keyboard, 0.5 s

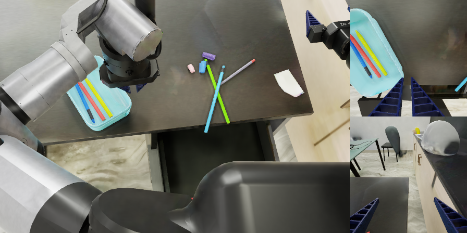R 400 667 538, -18 30 94, 98 2 18, 103. L -49 770 374, 2 99 10, 98 -4 18, 16. Camera 1160, 6 93 37, 100 -6 0

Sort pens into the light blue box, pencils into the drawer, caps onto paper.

L> d142 f10 s7 i5 e19 j1 x1
